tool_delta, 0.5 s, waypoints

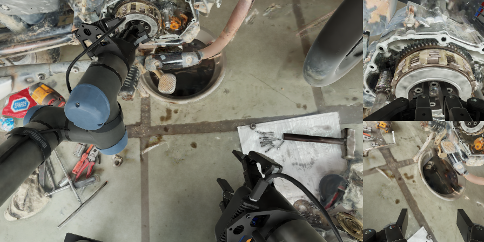R 47 506 51, -35 69 63, 46 -46 76, 62. L -178 533 420, 11 42 90, 94 -34 3, 15. Camera 961, -10 95 29, 100 10 0

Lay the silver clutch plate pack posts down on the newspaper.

R500500500500500500501 L495500489500500500485
